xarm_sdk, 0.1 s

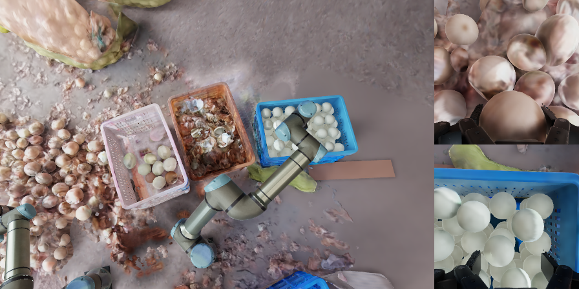R 482 -904 331, 1 -1 -100, 13 99 -1, 76. L 431 579 162, -3 1 -100, -46 89 2, 73. Camera 110 -401 1612, 30 -9 -95, -25 -97 1
right.set_servo_cartesian([481.9, -904.0, 330.7, -179.4, 0.7, 172.5])
right.set_gripper_position(737)
left.set_servo_cartesian([431.1, 578.6, 162.2, 178.8, -1.4, -152.8])
left.set_gripper_position(707)

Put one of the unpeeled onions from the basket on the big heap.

right.set_servo_cartesian([481.9, -904.1, 330.5, -179.4, 0.7, 172.5])
right.set_gripper_position(736)
left.set_gripper_position(850)
